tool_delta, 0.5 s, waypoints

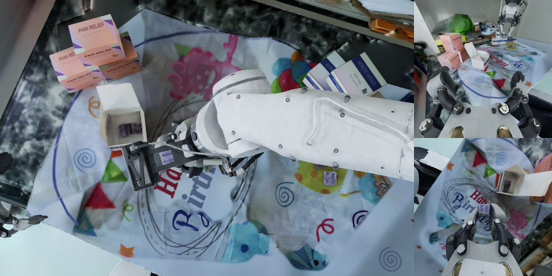R -64 771 121, -49 86 -10, -31 -7 95, 22. L -319 797 76, 82 -6 56, 56 0 -83, 120. Camera 921, 0 98 20, 100 0 0

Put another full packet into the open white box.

R531601584491449518478 L500500500
